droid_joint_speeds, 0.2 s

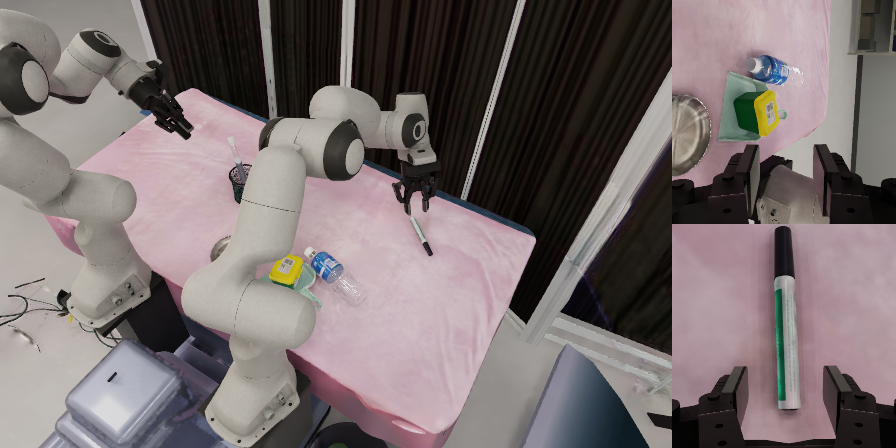R joints 17 47 -18 -85 -6 113 91, 641 -285 67, -28 -33 -90, -76 64 0, 42. L joints 25 -25 11 -151 -44 88 0, 314 249 322, 4 -86 -51, 3 -50 86, 30. Camera -312 -667 1160, 53 37 -76, 58 -82 0

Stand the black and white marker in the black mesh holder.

[0.00, 0.11, 0.00, -0.07, 0.00, 0.19, -0.02, 0.51, 0.00, 0.00, 0.00, 0.00, 0.00, 0.00, 0.00, 0.65]
